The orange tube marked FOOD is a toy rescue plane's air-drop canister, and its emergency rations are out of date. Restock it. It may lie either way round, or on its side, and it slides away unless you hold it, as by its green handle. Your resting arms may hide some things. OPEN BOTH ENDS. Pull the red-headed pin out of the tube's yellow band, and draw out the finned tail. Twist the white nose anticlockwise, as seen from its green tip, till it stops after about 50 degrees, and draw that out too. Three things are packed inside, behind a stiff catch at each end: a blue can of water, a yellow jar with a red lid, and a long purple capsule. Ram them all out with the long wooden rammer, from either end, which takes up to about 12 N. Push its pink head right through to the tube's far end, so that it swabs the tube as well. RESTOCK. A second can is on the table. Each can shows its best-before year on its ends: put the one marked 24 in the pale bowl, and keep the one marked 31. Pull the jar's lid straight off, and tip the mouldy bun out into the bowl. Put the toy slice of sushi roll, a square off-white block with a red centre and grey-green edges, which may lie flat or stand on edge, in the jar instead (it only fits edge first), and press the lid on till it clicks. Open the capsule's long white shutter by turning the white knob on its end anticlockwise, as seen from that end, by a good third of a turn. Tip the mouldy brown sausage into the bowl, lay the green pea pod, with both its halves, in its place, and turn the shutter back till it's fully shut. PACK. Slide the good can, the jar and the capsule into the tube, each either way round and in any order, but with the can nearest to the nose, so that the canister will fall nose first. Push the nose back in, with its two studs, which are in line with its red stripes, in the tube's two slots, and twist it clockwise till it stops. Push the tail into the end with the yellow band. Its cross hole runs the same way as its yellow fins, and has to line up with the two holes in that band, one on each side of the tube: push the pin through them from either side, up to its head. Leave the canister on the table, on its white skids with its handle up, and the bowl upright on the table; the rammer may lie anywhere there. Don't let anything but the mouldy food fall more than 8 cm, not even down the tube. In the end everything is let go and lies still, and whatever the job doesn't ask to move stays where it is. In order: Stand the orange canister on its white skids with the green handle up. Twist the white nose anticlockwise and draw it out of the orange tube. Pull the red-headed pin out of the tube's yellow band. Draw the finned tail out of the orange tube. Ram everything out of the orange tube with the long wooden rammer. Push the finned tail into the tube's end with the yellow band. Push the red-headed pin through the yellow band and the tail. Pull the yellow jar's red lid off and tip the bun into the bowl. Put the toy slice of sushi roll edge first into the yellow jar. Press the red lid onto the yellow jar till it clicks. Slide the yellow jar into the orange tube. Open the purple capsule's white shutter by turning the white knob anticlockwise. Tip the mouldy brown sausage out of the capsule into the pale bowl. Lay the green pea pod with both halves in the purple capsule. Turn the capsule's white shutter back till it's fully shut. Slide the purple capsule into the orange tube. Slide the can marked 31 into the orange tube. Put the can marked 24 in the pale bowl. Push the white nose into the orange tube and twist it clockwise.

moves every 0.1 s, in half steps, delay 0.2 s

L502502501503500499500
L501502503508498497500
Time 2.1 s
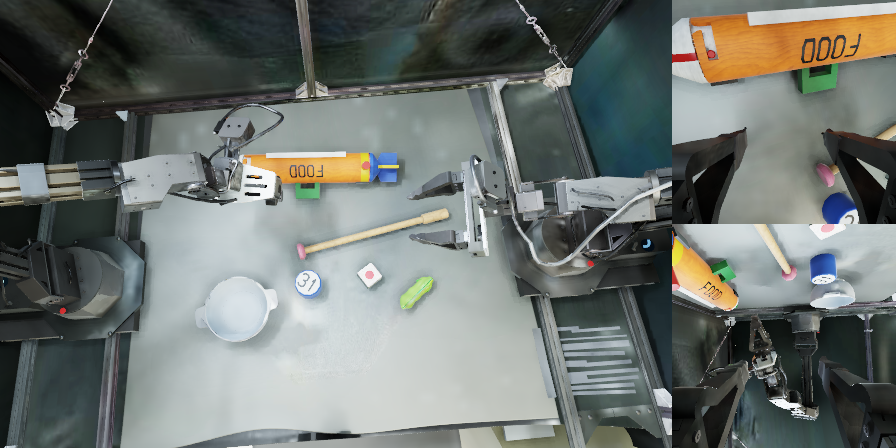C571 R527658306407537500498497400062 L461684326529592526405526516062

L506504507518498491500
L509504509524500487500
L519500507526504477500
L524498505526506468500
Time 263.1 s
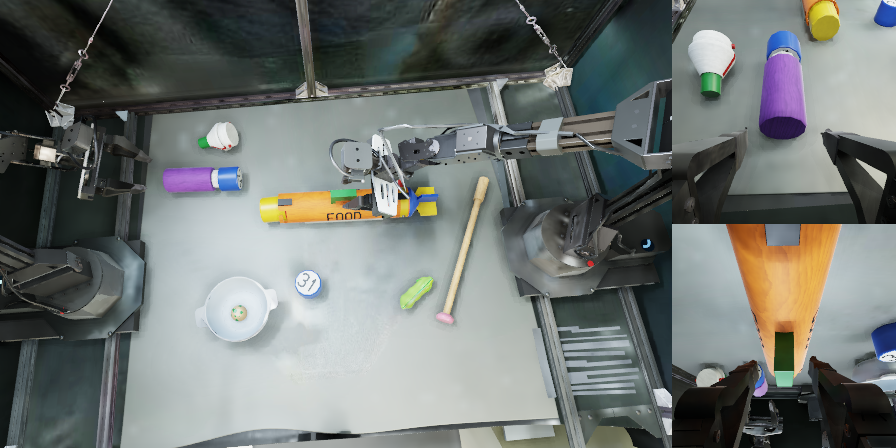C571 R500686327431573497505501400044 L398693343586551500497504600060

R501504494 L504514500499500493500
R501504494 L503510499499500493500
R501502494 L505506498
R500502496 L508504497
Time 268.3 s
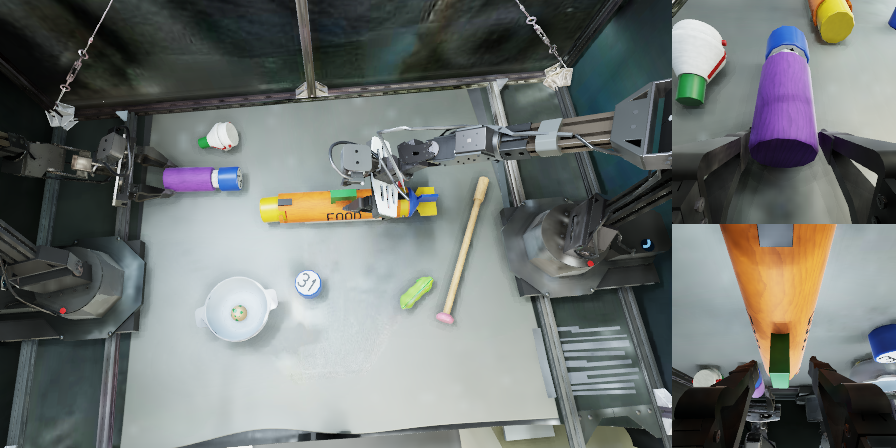C571 R500686326432573496506500400044 L409701343588547501495507600053

L500500500500500500483
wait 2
L500494500
L500490500
L503474508502500501490
L504460515
L513444533509502500490
L521432554518504499490
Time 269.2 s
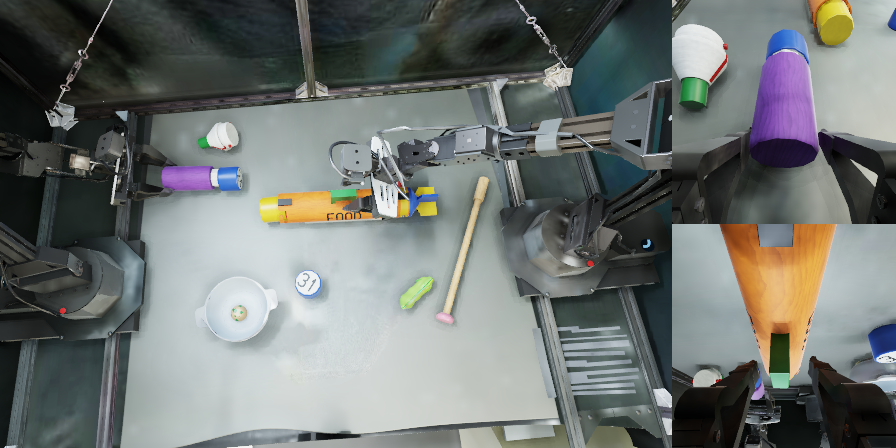C571 R500686326432573496506500400044 L409698343588548501495507600053

L537420577527506499490
L551414594532506497490
L566406595534506494490
L574402592535506492490
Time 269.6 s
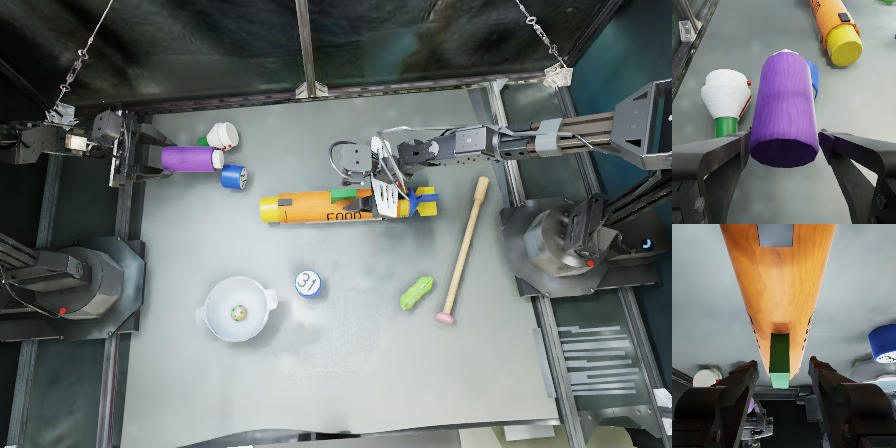C571 R500686326432573496506500400044 L415687354588548504498494600053

L581398582534506489490
L588392572532506488490
L594388559530506487490
L596382549529506485490
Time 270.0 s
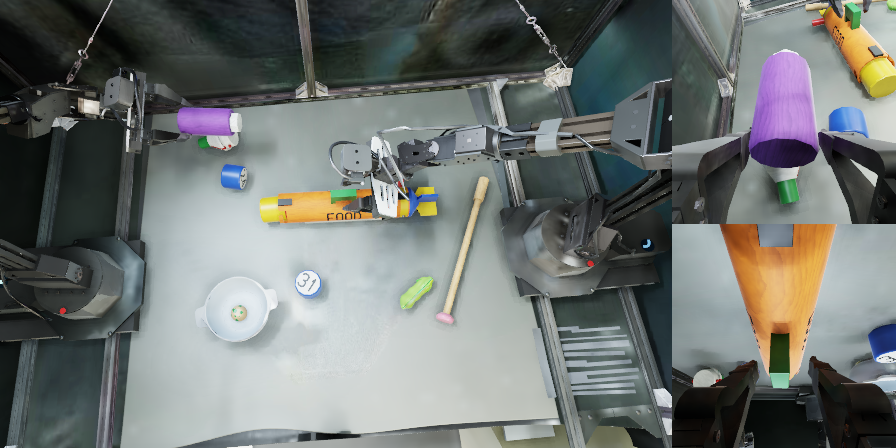C571 R500686326432573496506500400044 L428671366590542508503476597053

L600380536527506484490
L602378527525506483490
L604378513522506481490
L606376505521506479490
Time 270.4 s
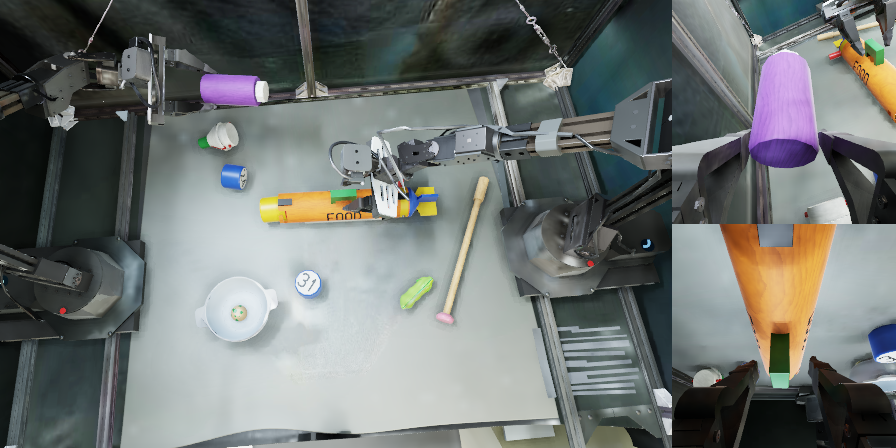C571 R500686326432573496506500400044 L448653371594533508506460592053

L605374493519506478490
L607374483516506479490
L606376472515506478490
L605378465513506477490
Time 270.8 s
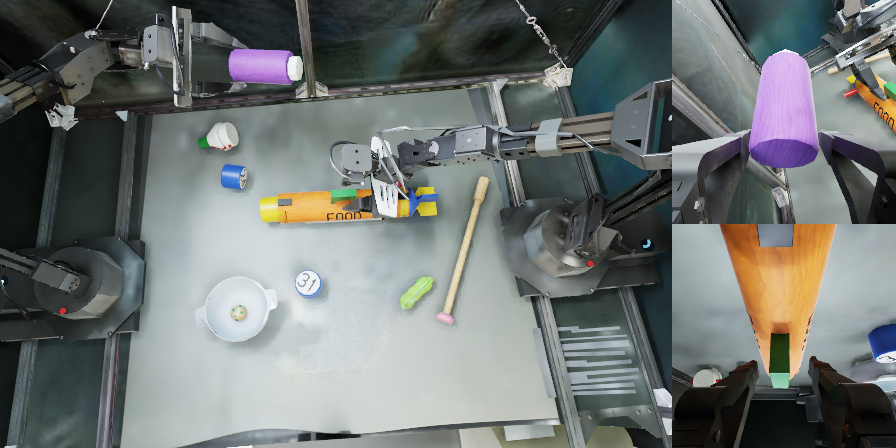C571 R500686326432573496506500400044 L464639369597525506507453588053

L602382455510506478490
L601386448507504479490
L588400448504504482490
L573412452501502483490
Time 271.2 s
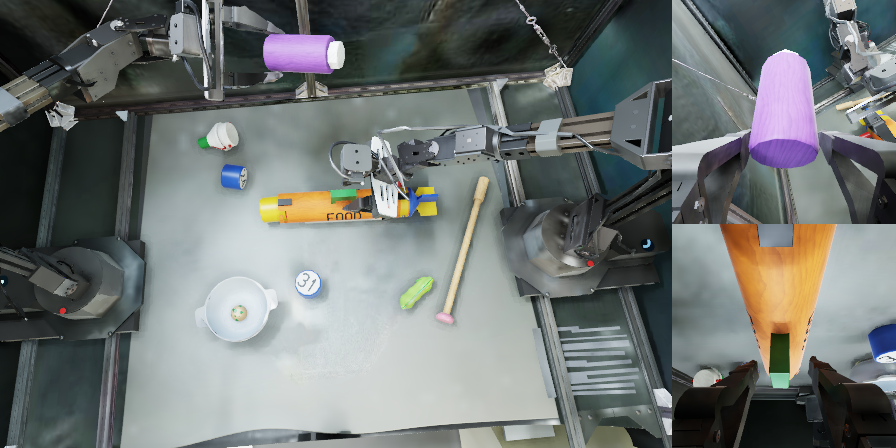C571 R500686326432573496506500400044 L482624361599516502507448585053

L562420456500500485490
L545434470500500487490
L545440464499500488490
L550440459499500488490
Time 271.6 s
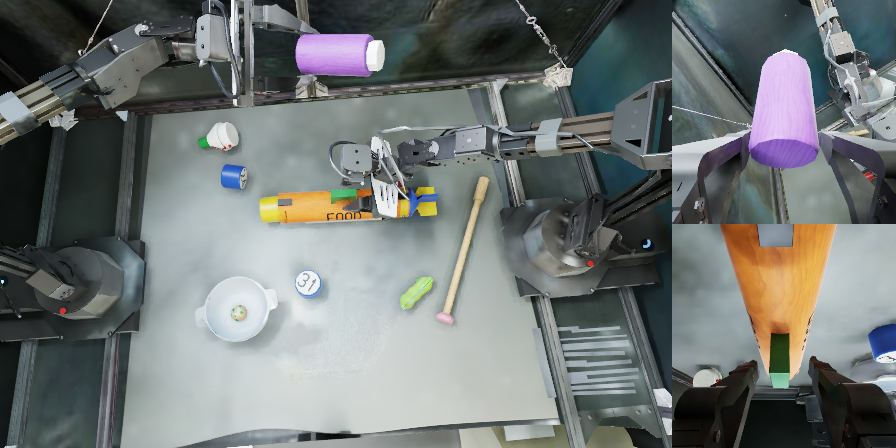C571 R500686326432573496506500400044 L494615352599510499506447585053

L559440450497500488490
L549448457496500489490
L549458457495500491490
L552464454494498493490
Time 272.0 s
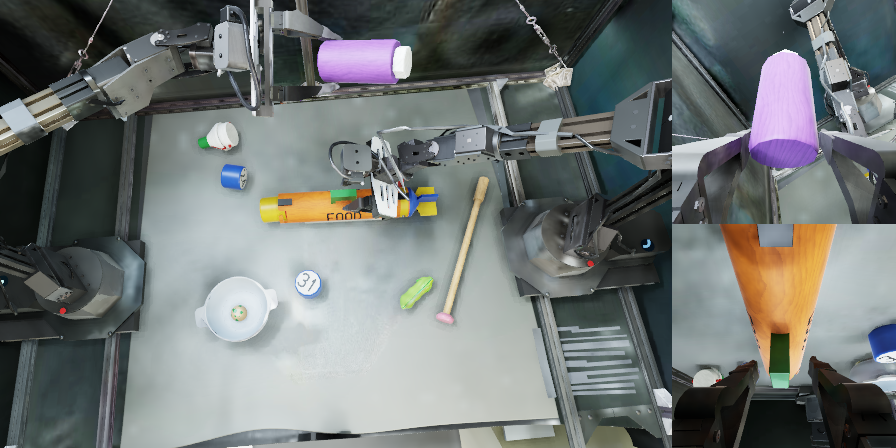C571 R500686326432573496506500400044 L502611344600508498506448585053

L558464447493498492490
L548464454494500493490
L544472452494498495490
L544480452493496497490
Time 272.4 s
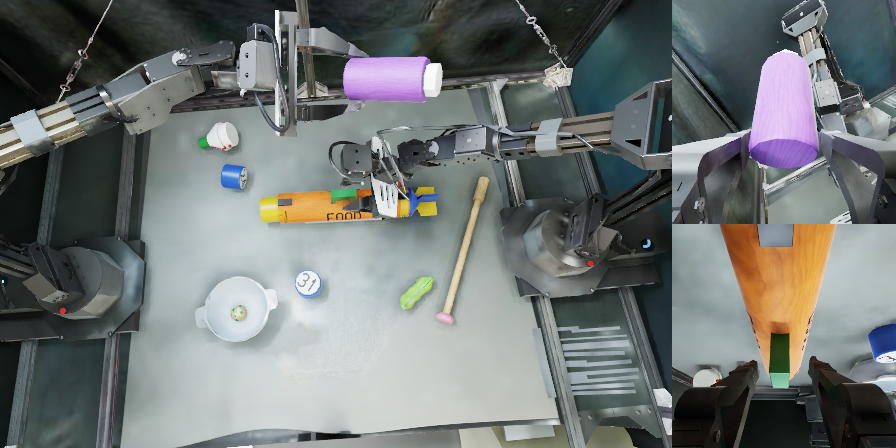C571 R500686326432573496506500400044 L511610335600507497506451587053

L550484444492496498490
L543482450495498497490
L538486451496496498490
L536496451496494500490
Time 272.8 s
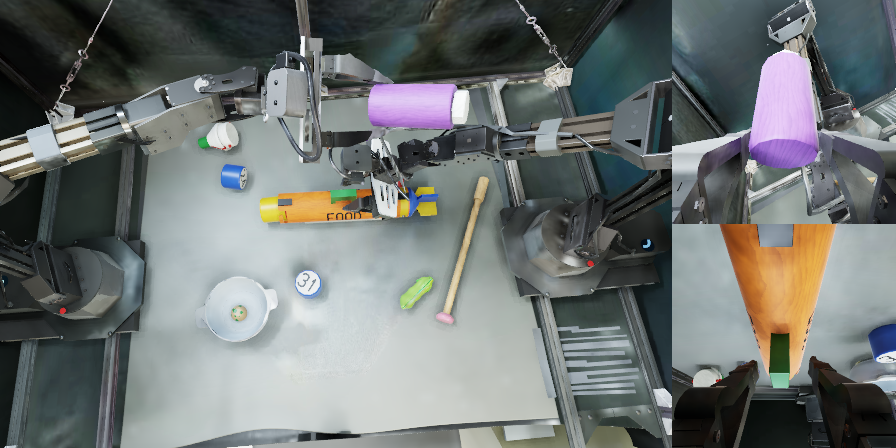C571 R500686326432573496506500400044 L518612325600509498506454589053

L540502443493492501490
L534494450494496499490
L530500450496494500490
L529508452497492503490
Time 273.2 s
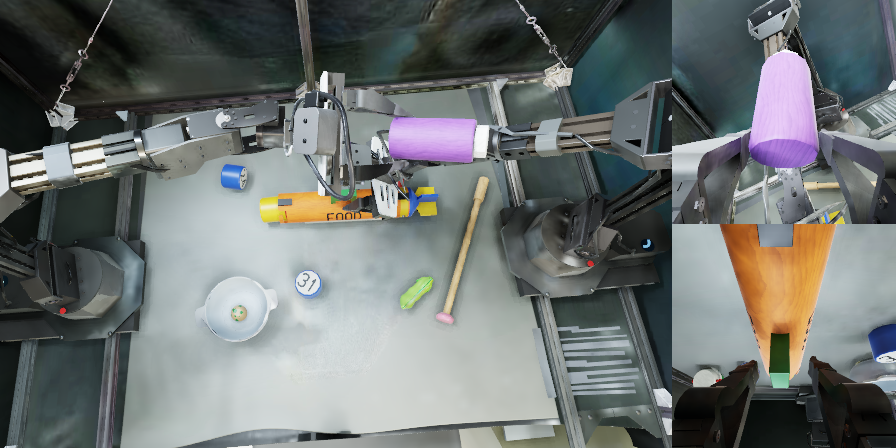C571 R500686326432573496506500400044 L524617315599513500506457590053

L531516448497490505490
L525508452498494504490
L520512452501494503490
L519518454503492503490
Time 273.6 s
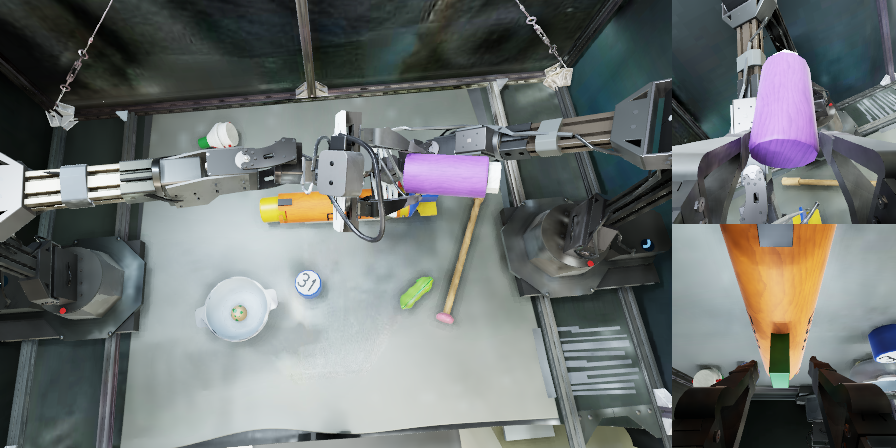C571 R500686326432573496506500400044 L528624306598519504505459591053

L517528453504490506490
L513522458502494505490
L507528457501492507490
L503536460505490509490
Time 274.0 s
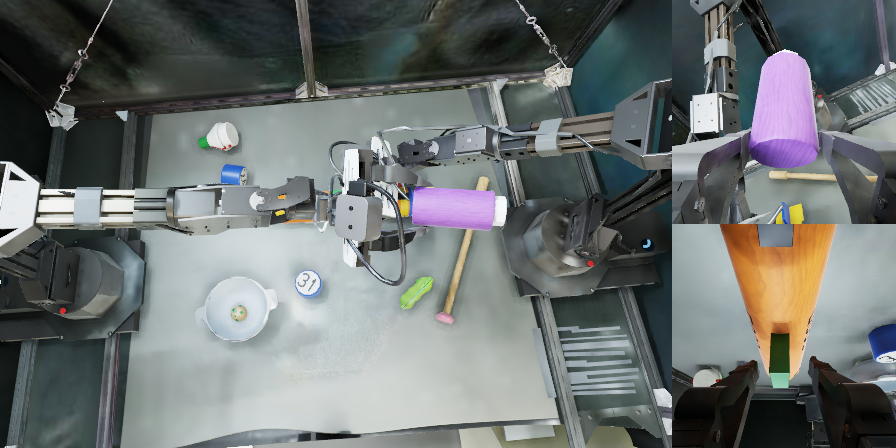C571 R500686326432573496506500400044 L531631298597524508504457590053

L503546455504488511490
L504534458503492508490
L498532462507492508490
L492538461509490509490
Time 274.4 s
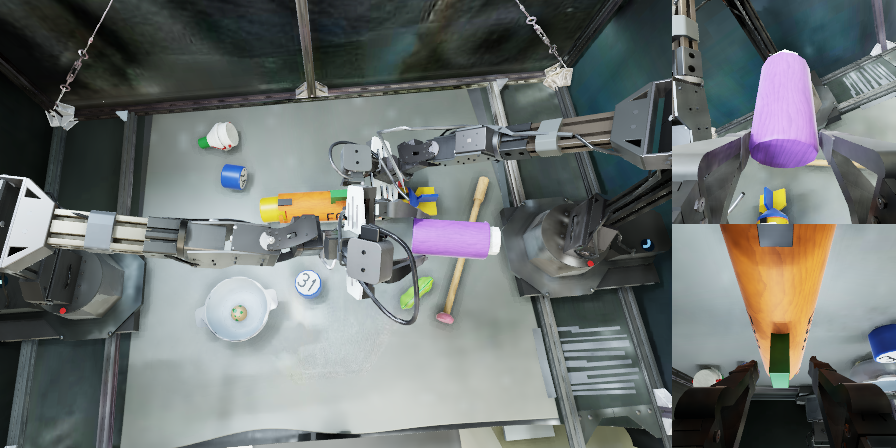C571 R500686326432573496506500400044 L531642289594532514503454589053

L488548459513490510490
L493532464508492506490
L490532464511492505490
L482538467515490507490
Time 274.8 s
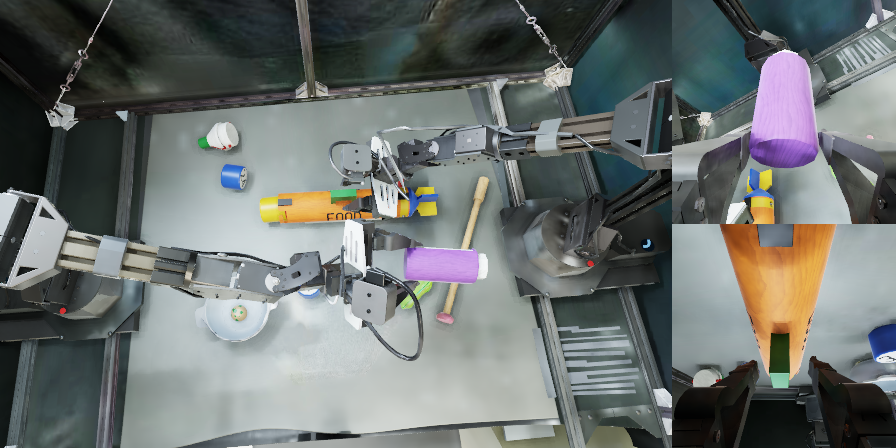C571 R500686326432573496506500400044 L529651283590538520503449586053

L477548465518488508490
L484530468514492504490
L479528468516492503490
L473534472521490503490
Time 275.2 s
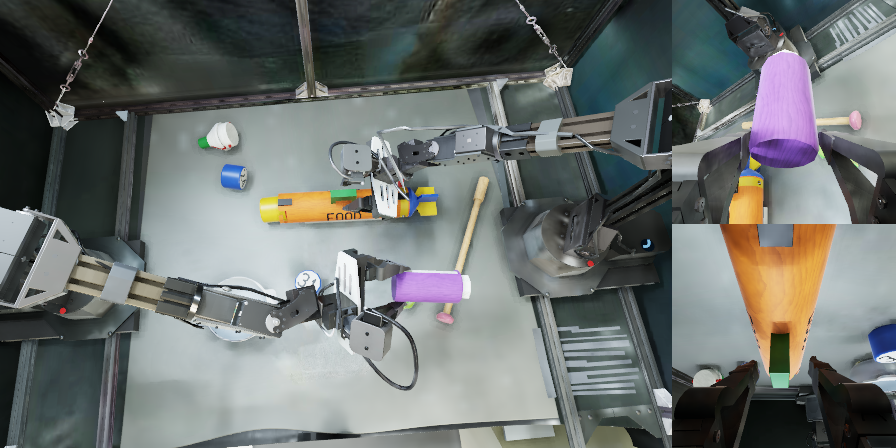C571 R500686326432573496506500400044 L524662276586542528503440580053

L466542469526488506490
L476526471519492502490
L471522473522494501490
L463524476526492501490
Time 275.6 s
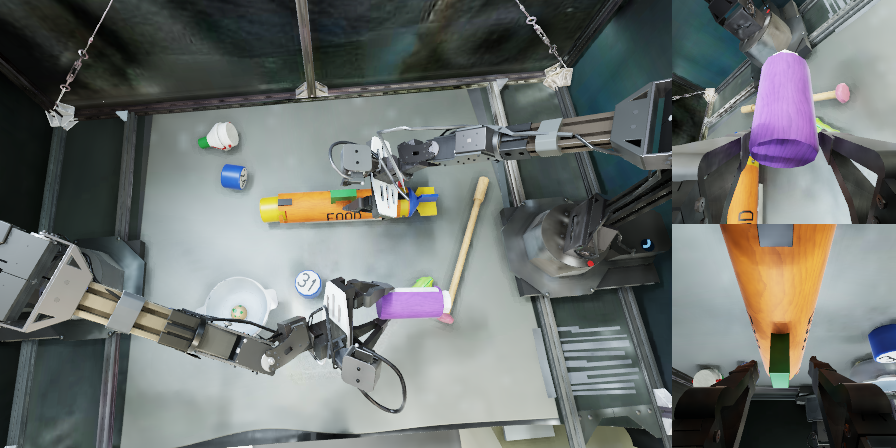C571 R500686326432573496506500400044 L518671271582543538503430571053

L462528478529492500490
L458522472529494498490
L459514474530496496490
L463508480527496495490
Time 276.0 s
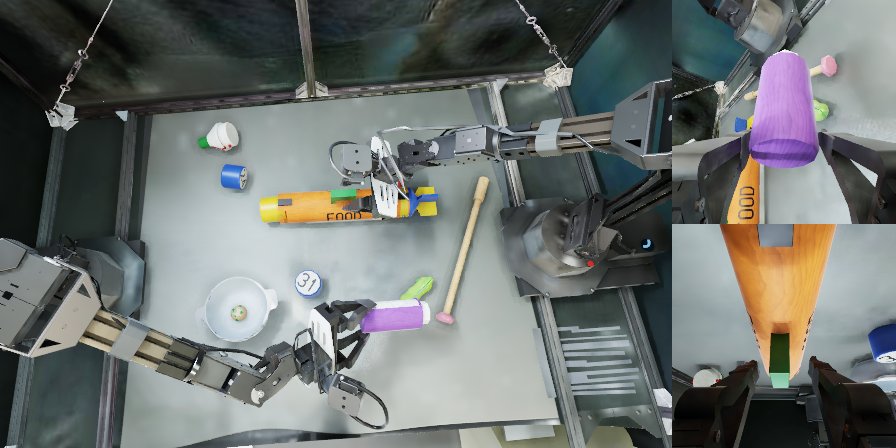C571 R500686326432573496506500400044 L511678267579539547504420560053

L477500487519496493490
L483496490517498492490
L483492490515498492490
L485490491513498491490
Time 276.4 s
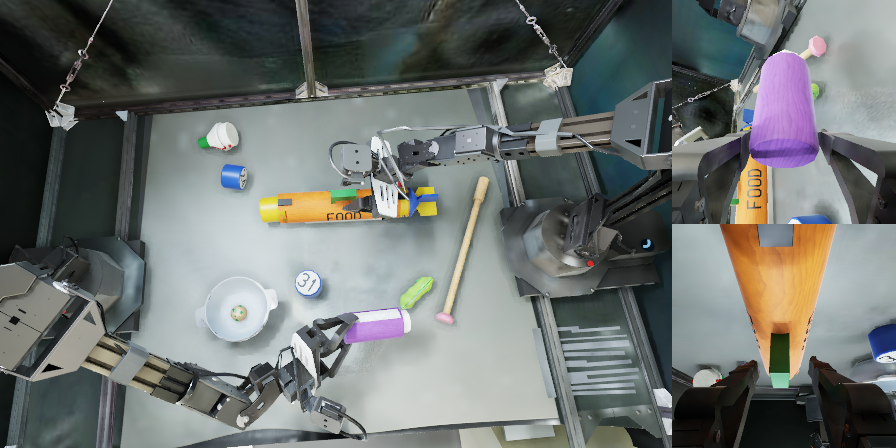C571 R500686326432573496506500400044 L505682264579533553504412548053

L487488490510500492490
L489488490510500493490
L492488490508500493490
L491490491510500492490
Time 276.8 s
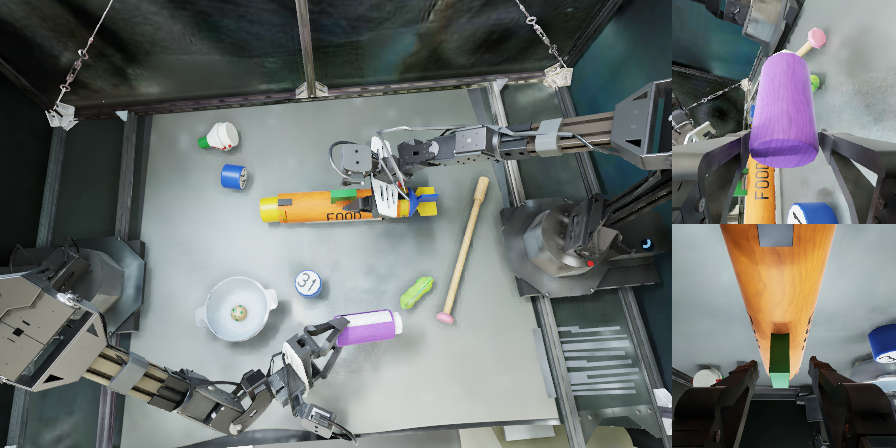C571 R500686326432573496506500400044 L501683263578528555504409541053

L491490491510500492490
L494488493506500492490
L501484494502500492490
L503484497499498493490
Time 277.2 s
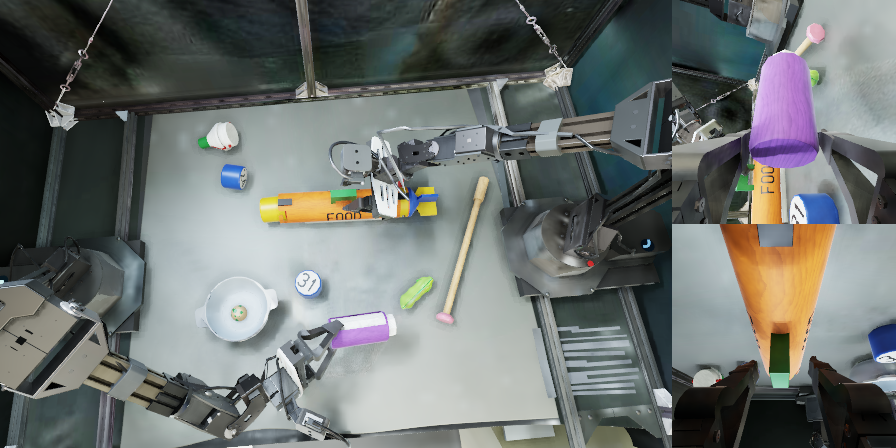C571 R500686326432573496506500400044 L499684262579524557504406535053

L506484496499498493490
L506484496499500493490
L506482496499500493490
L506480496497500492490
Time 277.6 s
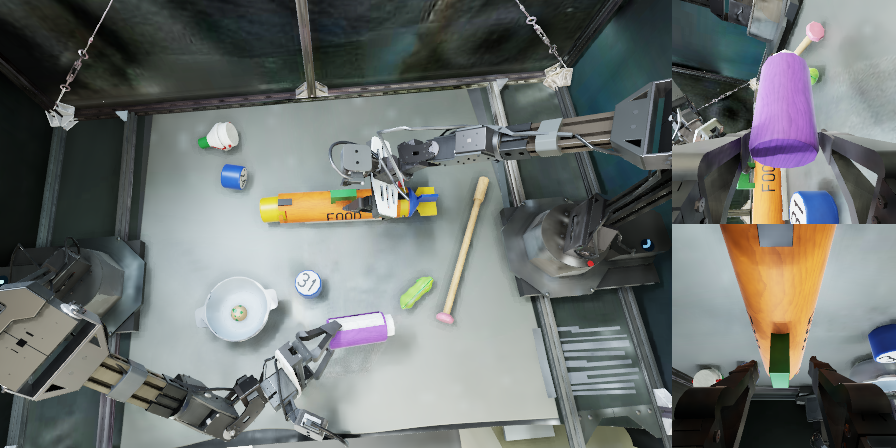C571 R500686326432573496506500400044 L499684263578524557504406535053

L506480496497500492490
L506482496499500493490
L506480496497500492490
L506480496497500492490
L506482496499500493490
L506482496499500493490
L506480496497500492490
L483484485514502489490
L462486478528502487490
L465488475526504488490
L470484475522506486490
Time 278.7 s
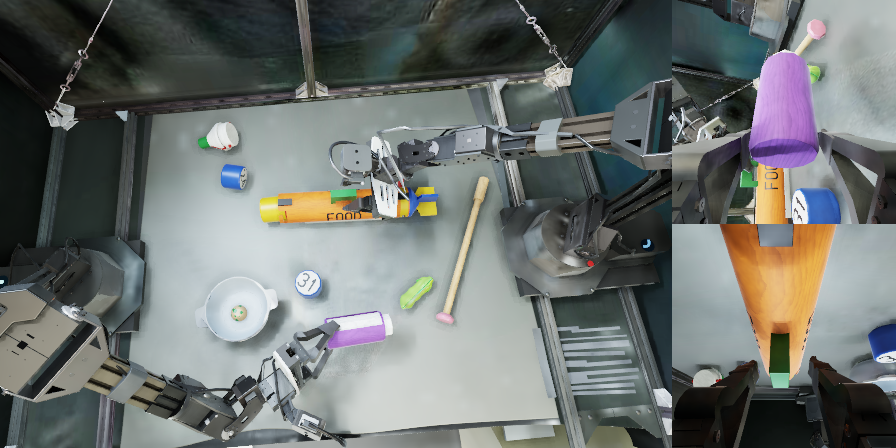C571 R500686326432573496506500400044 L495684261579517558502403525053

L474484481521504488490
L472484485519502487490
L477484483517504488490
L483484485512504488490
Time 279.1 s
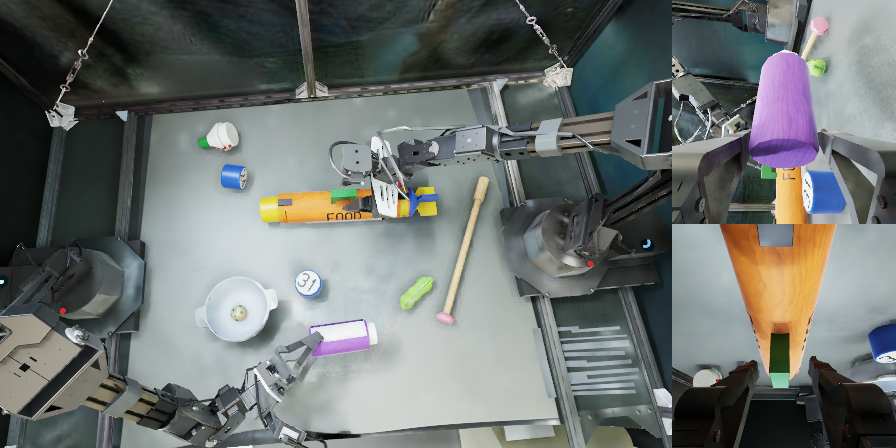C571 R500686326432573496506500400044 L490684259581507558500401513053

L488484488510504489490
L488484488508504488490
L488484488508504488490
L486484487507504490490
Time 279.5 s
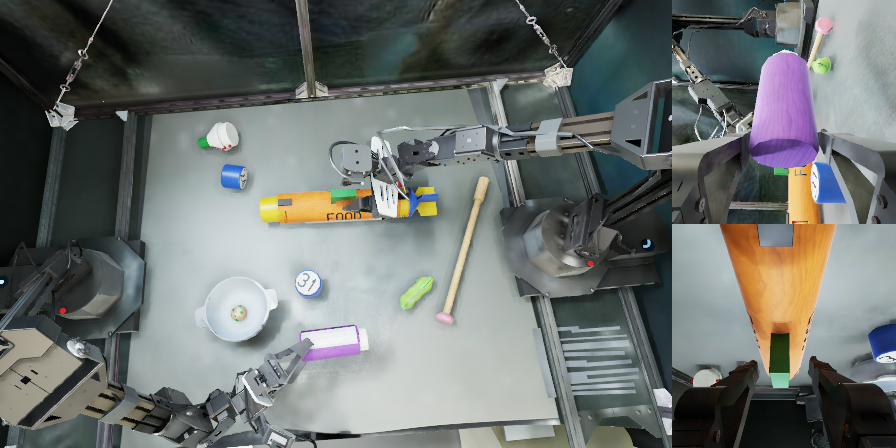C571 R500686326432573496506500400044 L487684257582501557498400505053

L492484490504502491490
L495486491502502490490
L498486495502502492490
L500486496499502493490
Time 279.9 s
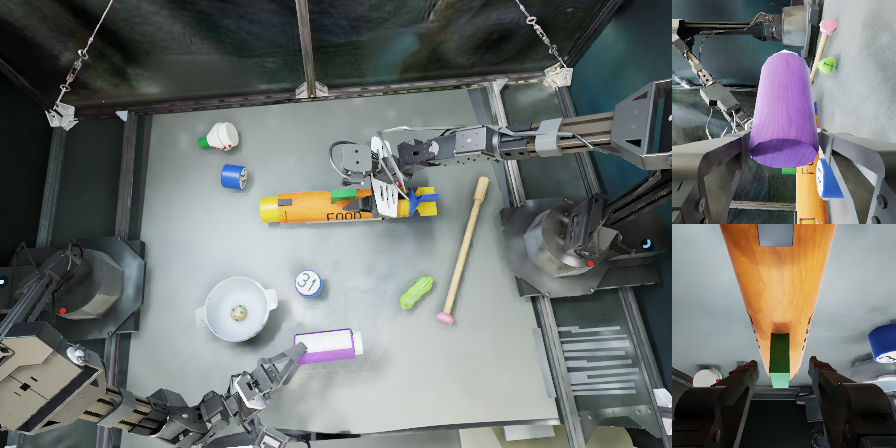C571 R500686326432573496506500400044 L485683256583497556496400500053

L502488496499502493490
L503486495497502492490
L503486495497500492490
L502488496497500492490
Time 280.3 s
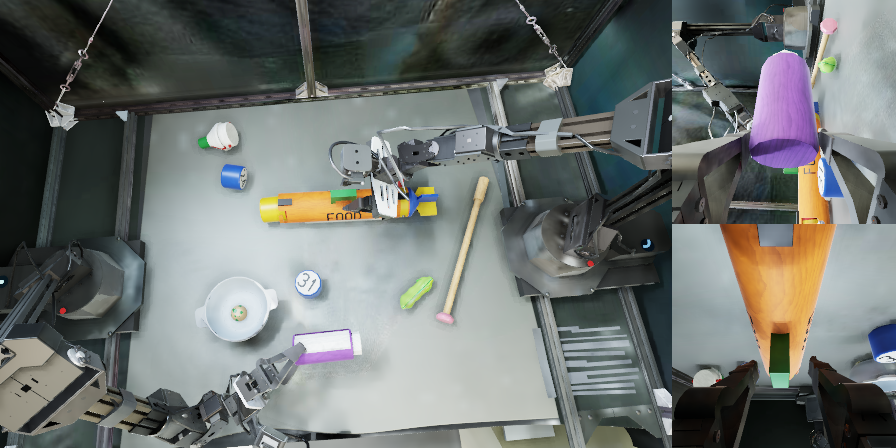C571 R500686326432573496506500400044 L484683256583496556496400499053

L503488495497500492490
L503486495497502492490
L503486495497500492490
L503486495497500492490
L503486495497500492490
L503486495497502492490
L503486495497502492490
L503486495496502494490
L503486495496500494490
R506494501500500500508 L503486495497500492490
R511488501500500500508 L503484495497500492490
R524472500500502500505 L503484495497502492490
R535458501 L503484493497502492490
R543452498500508504500 L503486495497500492490
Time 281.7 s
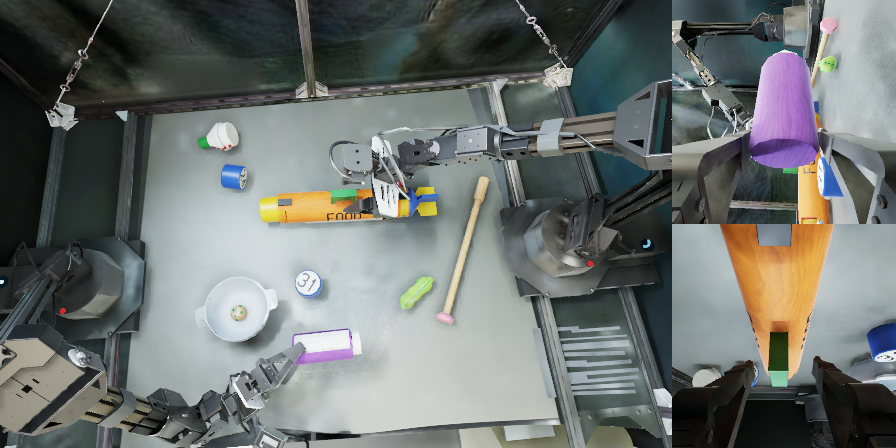C571 R501684326432573496506500400051 L484683256583496556496400499053

R548452496498514508500 L503486495497500492490
R542456486494522513500 L503486495497500492490
R536462479489528515500 L503486495496500494490
R529470465485530517500 L503486495496500494490
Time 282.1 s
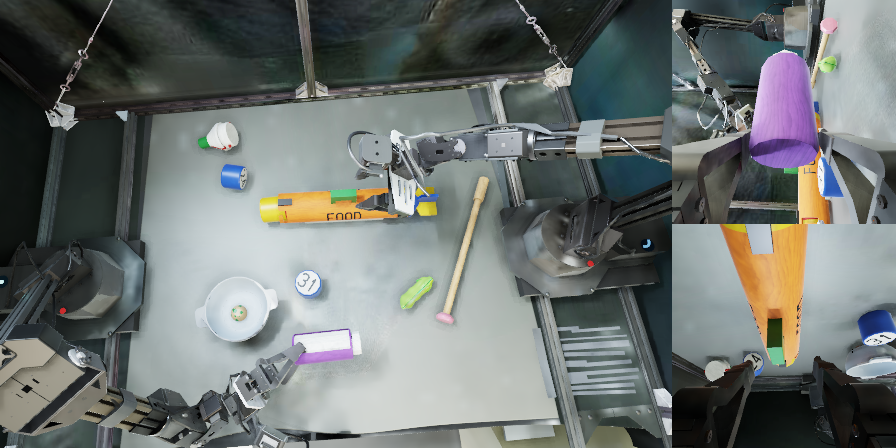C571 R508676325429570500497497400051 L484683256583496556496400499053

R526476459484530521500 L503486495497502492490
R524480454481528522500 L503484493497502492490
R523482451478526523500 L503484493497502492490
R523486445474524523500 L503484493497502492490
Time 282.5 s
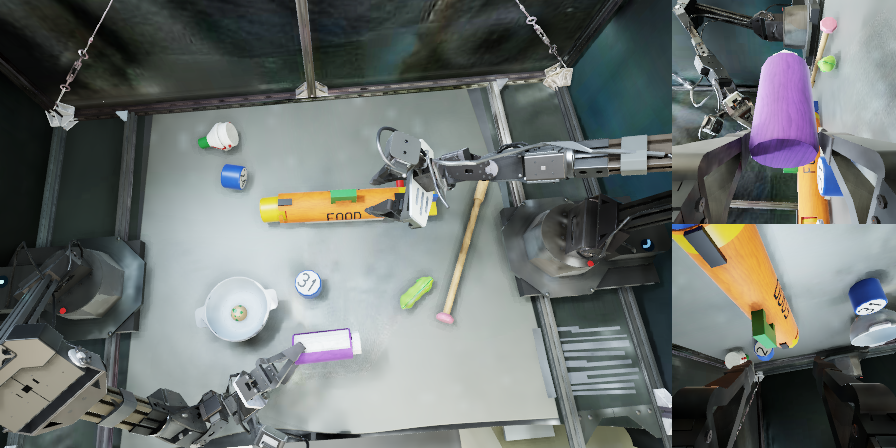C571 R512670318421561507479484404051 L484683256583496556496400499053

R523492440471522524500 L503484493497502492490
R523496436469518525500 L503486495497500492490
R521498435469514523500 L503486495497500492490
R521502430468508521500 L503486495497500492490
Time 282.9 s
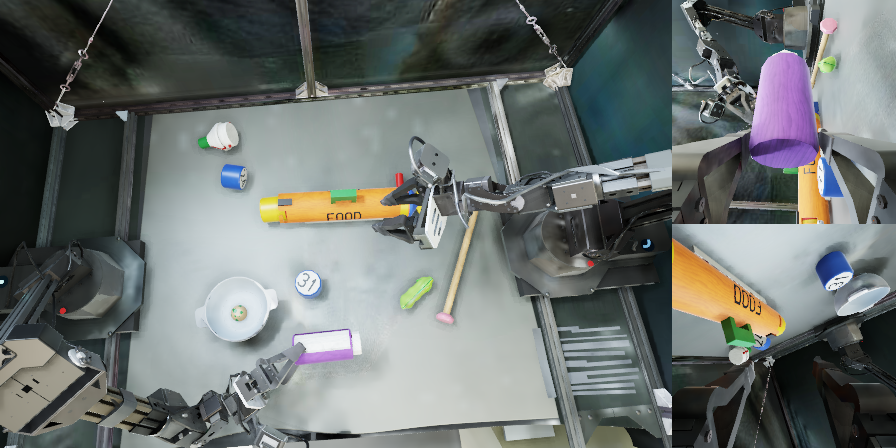C571 R516667307414550509468461414051 L484683256583496556496400499053

R520504428467506520500 L503486495497502492490
R517508424465504519500 L503486493497502492490
R517512422466502517500 L503488493496502494490
R516518419465502514500 L503490495
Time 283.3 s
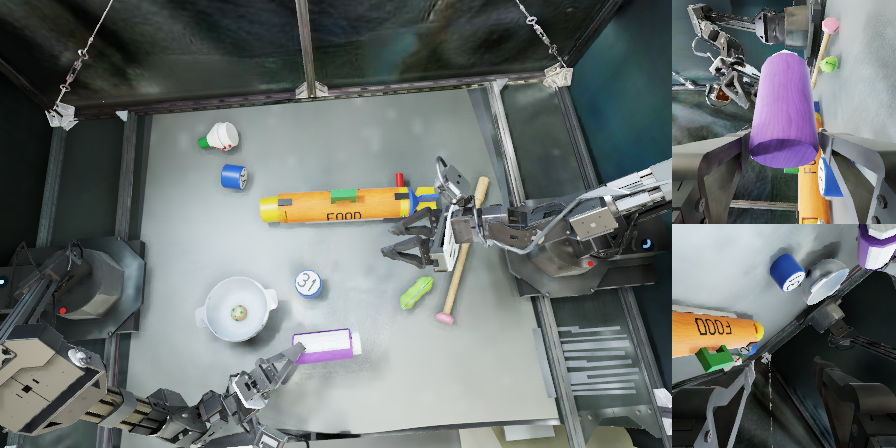C571 R519666294408540504470437429051 L484683256583496556495400499053

R513520420465500514500 L503488495
R510518450481500509500 L503488495
R508518451481500509500 L503488495498500495490
R505522441472502509500 L504488495
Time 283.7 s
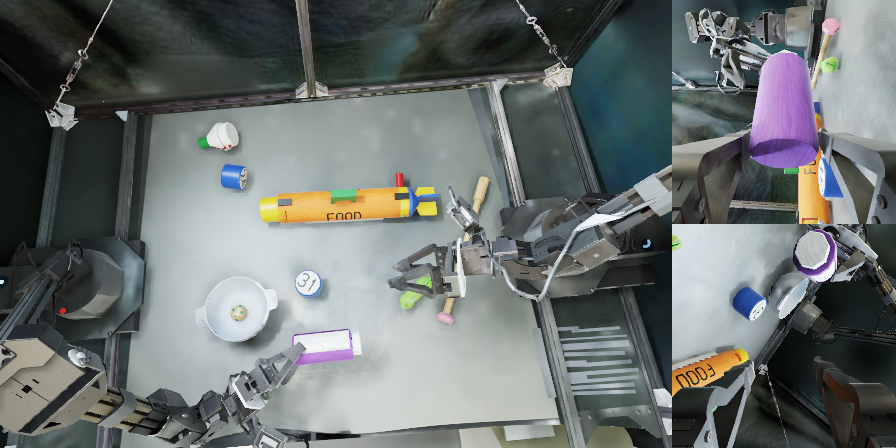C571 R521669280405531497475418448051 L484683256583496556495400499053

R504526425465498513500 L503490497
R501524421464498516500 L504490495
R493520429465500519500 L503490495
R493518435469500519500 L503490497
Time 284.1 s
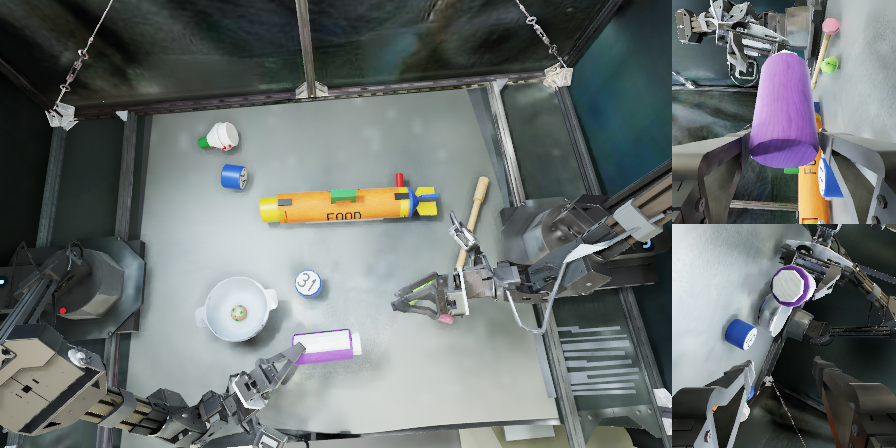C571 R521673270403525494478408468051 L484683256583496556495400499053

R496512456481500513500 L504490495
R494512466483500512500 L503490495
R491512472482500511500 L503490495
R488510473482500511500 L504490495
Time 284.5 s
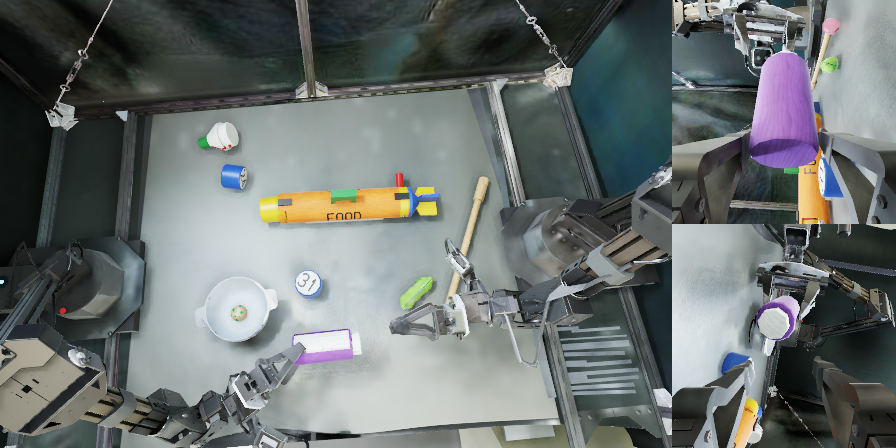C571 R519675262402516492485402485051 L484683256583495556495400499053

R494508480490498508500 L503490495
R495506482492498507500 L504490495
R493506486493498506500 L504490495
R494506484493496506500 L504490495
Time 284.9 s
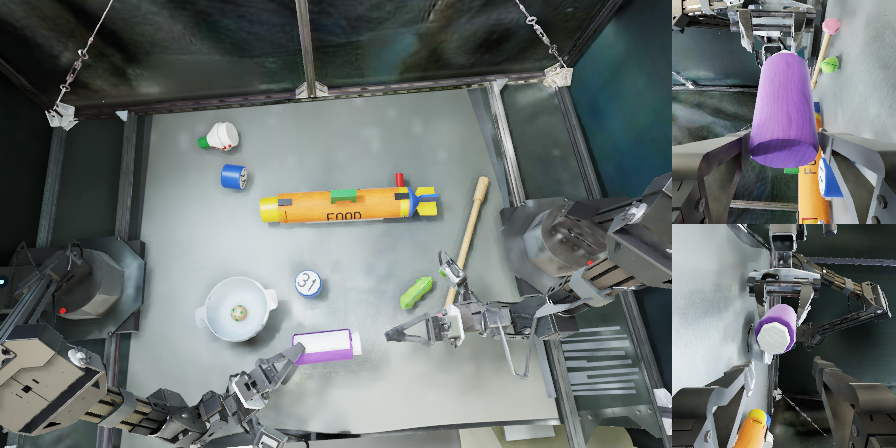C571 R517677259401510492490401496051 L484683256583495556495400499053

R493504486495498506500 L504490495
R491504491497498505500 L503490495
R489502495 L502492496
R492500498 L501494498
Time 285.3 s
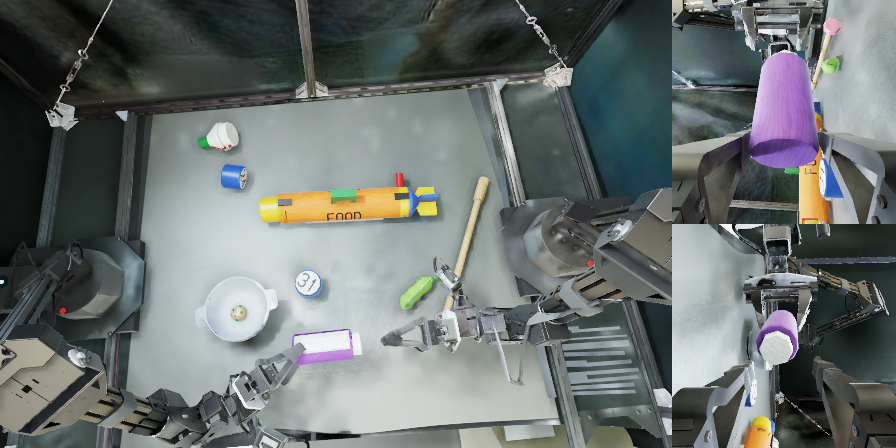C571 R516678256401507491493400501051 L484682255583495556494400499053

R497500503 L502494496
L502494496
L501494498
L501496498
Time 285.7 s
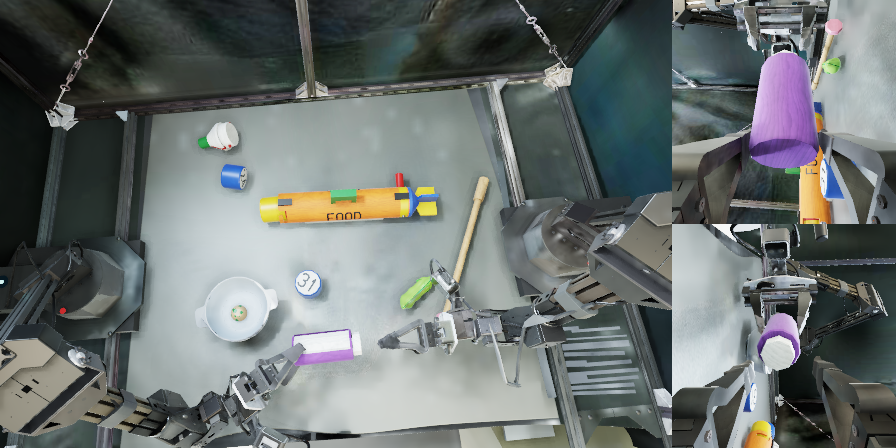C571 R515678255401507490493400501051 L484682255583495556494400499053

L501494498
L501494498
L501494498
L501494498
L501496498
L501494498
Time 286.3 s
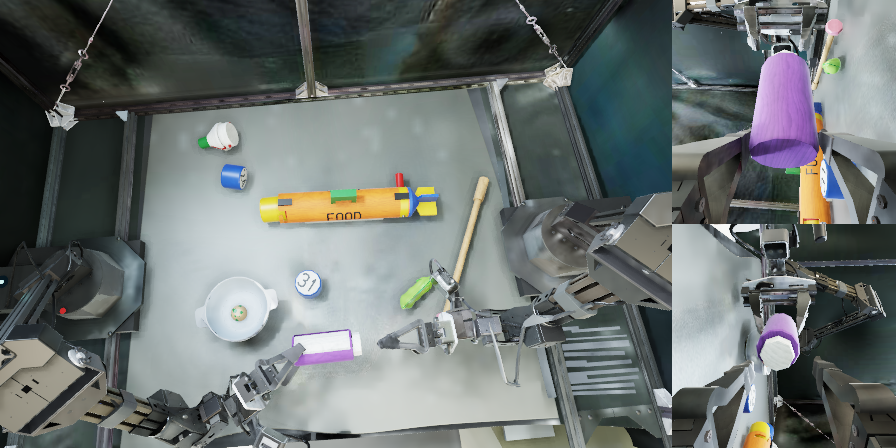C571 R515678256401506490494400501051 L484682255583494556494400499053

L501496498
L501496498
R497502501506500501500 L501496498
R494502499510500502500 L501496498
R486504502522498506500 L501496498
R480504500532496508500 L501496498
R471502500535496510500
R469500496533496509500
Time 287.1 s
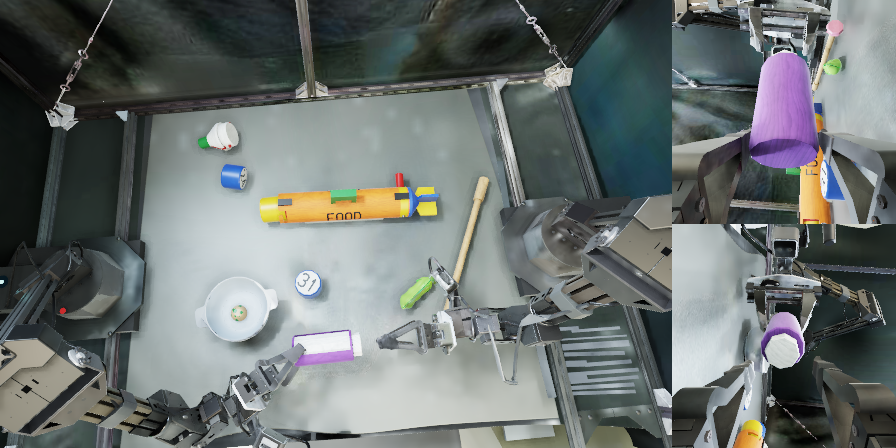C571 R514680256401506489496401487051 L484682255583494556493400500053

R478498494519498507500
R478496494507498503500
R478496490503498503500
R477496494
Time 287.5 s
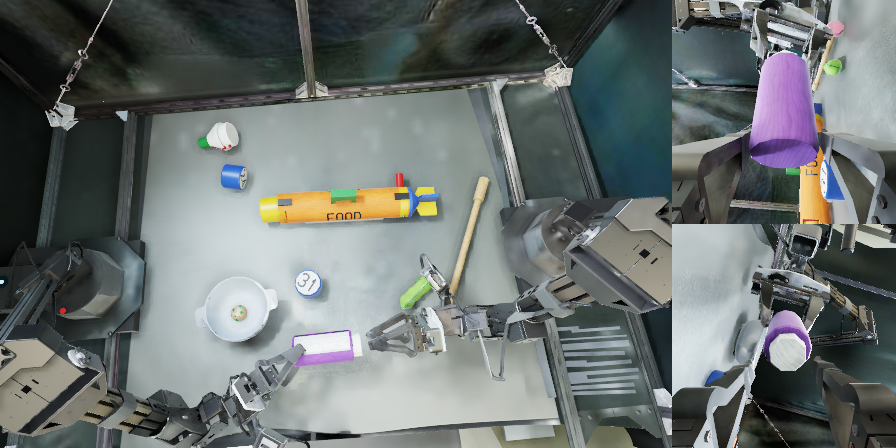C571 R510681257401504488499404472051 L484682255583494556493400500053

R477496494502500501500
R485496495
R485496495
R481494493
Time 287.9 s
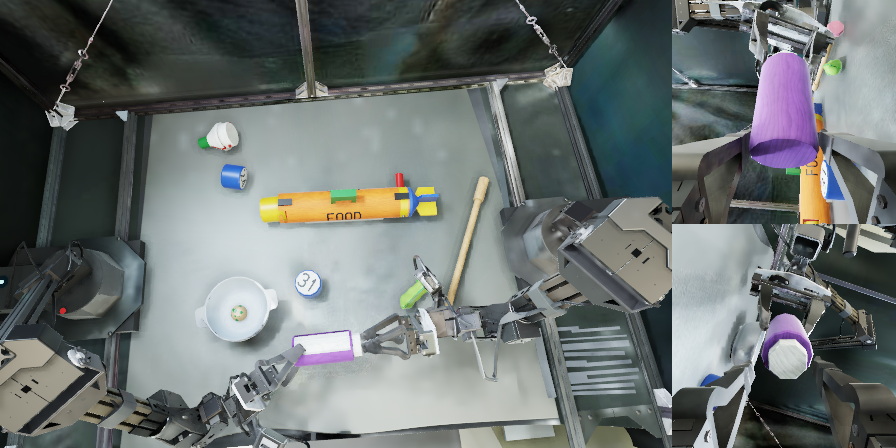C571 R507681256401504488499405469051 L484682255583494556493400500053

R483494494
R489496495
R492494494
R494494495
